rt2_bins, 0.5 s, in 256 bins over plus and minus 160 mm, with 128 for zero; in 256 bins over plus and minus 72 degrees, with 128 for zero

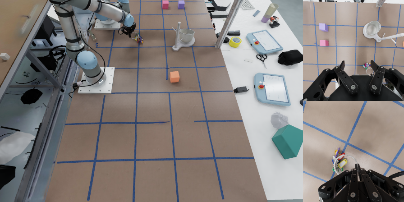R 236 55 79, 1 1 -100, -90 -44 -2, 5. L 506 257 391, 12 -1 -99, 4 -100 2, 88. Camera 424 -1117 998, 0 49 -87, 100 -1 -1

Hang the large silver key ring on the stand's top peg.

0 195 101 160 120 112 181 254 128 128 128 128 128 128 0
